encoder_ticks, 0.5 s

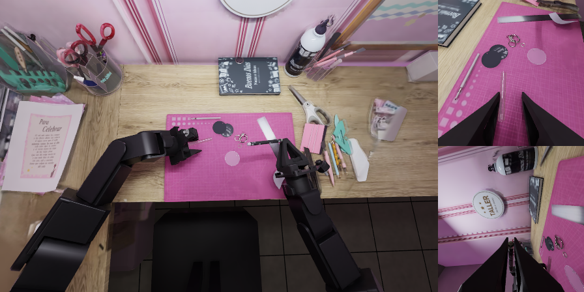R joints -2 36 22 -98 -133 7 -8, 470 -248 132, 97 23 2, -2 17 -98, 9. L joints 38 -16 -42 65 36 -48 -45, 485 7 35, 16 -69 -71, -97 -26 4, 38. Camera 368 -53 613, 19 -2 -98, -1 -100 2
2029,2453,2294,935,531,2126,1954,9,2482,1871,1568,2788,2455,1507,1541,38

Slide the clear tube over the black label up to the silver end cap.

2029,2453,2294,935,531,2126,1954,0,2608,1784,1293,2810,2580,1635,1668,37
